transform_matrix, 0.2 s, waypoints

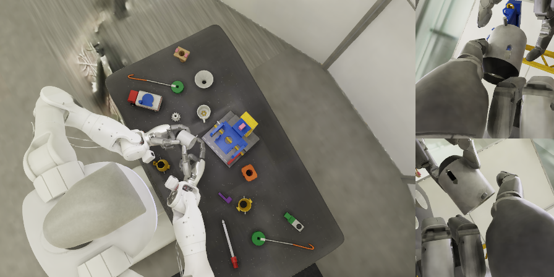R 394 86 208, 15 94 29, -62 -14 77, 80, tips -58 -52 199, -58 -146 197, -23 -77 97, -4 -81 91, 15 -88 82. L 384 118 205, 55 -74 38, 76 26 -60, 53, tips -49 68 200, -49 133 199, -21 75 100, -1 76 94, 18 83 84. Camera 385 -87 1322, 8 14 -99, 87 -50 0
right matrix: -0.771 -0.620 0.146 0.394 0.294 -0.143 0.945 0.086 -0.565 0.771 0.293 0.208; gripper: 0.080; thumb: -0.058 -0.052 0.199; index: -0.058 -0.146 0.197; middle: -0.023 -0.077 0.097; ring: -0.004 -0.081 0.091; little: 0.015 -0.088 0.082
left matrix: -0.344 0.759 0.553 0.384 -0.622 0.258 -0.740 0.118 -0.704 -0.598 0.383 0.205; gripper: 0.053; thumb: -0.049 0.068 0.200; index: -0.049 0.133 0.199; middle: -0.021 0.075 0.100; ring: -0.001 0.076 0.094; little: 0.018 0.083 0.084

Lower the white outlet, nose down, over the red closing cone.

right matrix: -0.774 -0.616 0.146 0.394 0.294 -0.144 0.945 0.093 -0.561 0.774 0.293 0.209; gripper: 0.079
left matrix: -0.343 0.755 0.559 0.383 -0.632 0.254 -0.732 0.118 -0.695 -0.604 0.390 0.204; gripper: 0.010
